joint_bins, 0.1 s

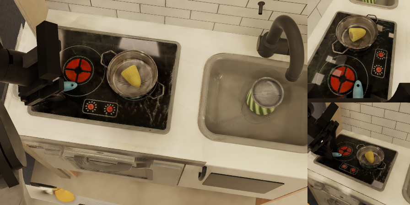R joints 30 130 88 -62 43 110, 363 111 18, 18 -67 -72, -96 -27 1, 45. Camera 98 -115 876, 29 4 -96, 14 -99 0

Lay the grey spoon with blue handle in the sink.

128 128 128 128 128 128 157
